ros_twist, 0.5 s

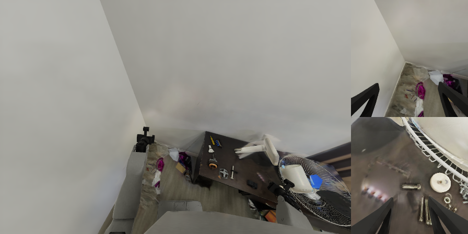R 262 -703 52, 51 -49 -71, -69 -72 1, 52. L 591 300 219, 78 10 -62, 0 -99 -16, 89. Base. Camera 158 59 958, 66 0 -75, 1 -100 0

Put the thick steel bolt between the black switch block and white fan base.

right_twist: {linear: {x: 0.002, y: -0.011, z: -0.012}, angular: {x: -0.01, y: -0.01, z: -0.02}}
right_gripper: {position: 0.053}
left_twist: {linear: {x: 0.000, y: 0.000, z: 0.000}, angular: {x: 0.00, y: 0.00, z: 0.00}}
left_gripper: {position: 0.089}
cmd_vel: {linear: {x: 0.000, y: 0.000}, angular: {z: 0.000}}
